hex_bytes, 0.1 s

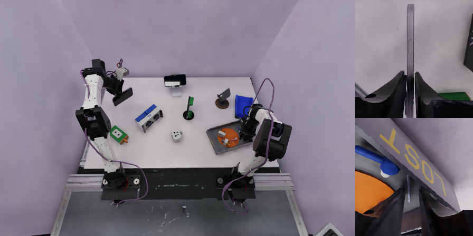R 403 926 425, 3 100 6, 92 -1 -40, 18. L -335 773 642, 36 83 42, 77 -2 -64, 10. Camera 951, 0 85 52, 100 0 0

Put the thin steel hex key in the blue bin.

800800800800800800CAA8077FC804800800800FFF
